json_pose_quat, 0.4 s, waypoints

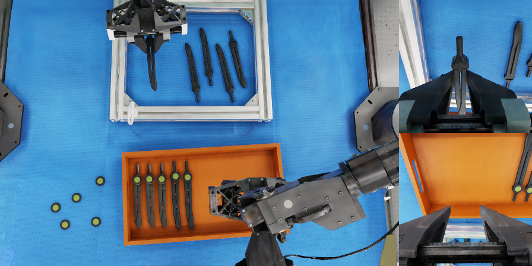R -143 -101 122, 12 -1 -99, -6 100 -2, 38. L 162 91 82, -16 1 -99, 12 -99 -3, 12. Camera -162 16 787, 19 -4 -98, 1 -100 4
{"right": {"position": [-0.143, -0.101, 0.122], "rotation": [0.062, -0.029, 0.998, -0.007], "gripper": 0.038}, "left": {"position": [0.162, 0.091, 0.082], "rotation": [0.008, -0.995, -0.060, 0.082], "gripper": 0.012}}

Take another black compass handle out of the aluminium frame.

{"right": {"position": [-0.141, -0.092, 0.125], "rotation": [0.061, -0.028, 0.998, -0.006]}, "left": {"position": [0.048, 0.045, 0.107], "rotation": [-0.003, -0.996, -0.037, 0.076], "gripper": 0.000}}
